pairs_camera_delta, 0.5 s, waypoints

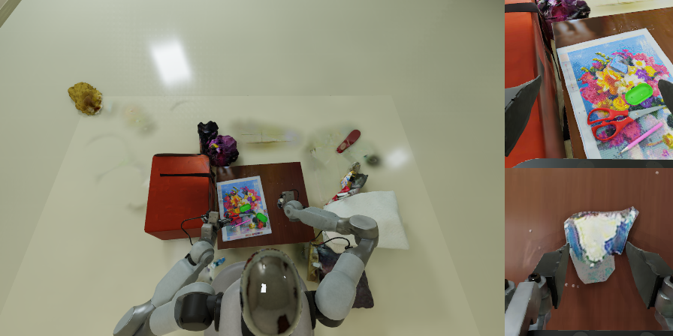R 200 224 1491, -5 2 100, 99 -10 6, 47. L -177 226 1228, 11 -45 89, 99 13 -6, 92. Camera 1445, 1 -44 -90

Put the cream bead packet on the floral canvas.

R: position x=-10 y=-20 z=-34 rotation rx=-0.5 ry=+0.1 rz=-0.1 grip=-43
